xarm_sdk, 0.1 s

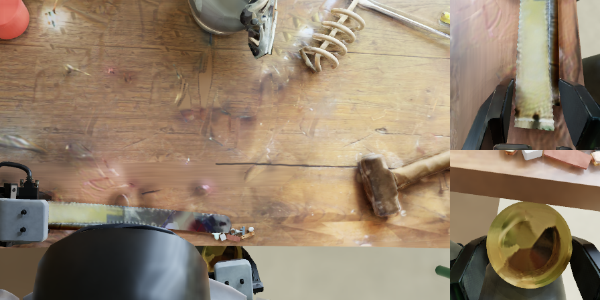R 30 -125 -55, 69 10 -72, 13 -99 0, 60. L 93 130 13, -2 -61 -79, -100 2 1, 39. Camera 147 7 853, 5 -14 -99, 3 -99 15
right.set_servo_cartesian([30.5, -125.1, -54.6, -179.7, -44.3, 7.4])
right.set_gripper_position(628)
left.set_servo_cartesian([92.7, 129.7, 13.2, 179.3, -37.8, -90.6])
left.set_gripper_position(401)

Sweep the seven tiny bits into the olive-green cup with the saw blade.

right.set_servo_cartesian([30.4, -125.3, -54.7, -179.7, -44.2, 7.5])
right.set_gripper_position(479)
left.set_servo_cartesian([87.4, 131.4, 12.5, 179.3, -36.8, -91.4])
left.set_gripper_position(370)
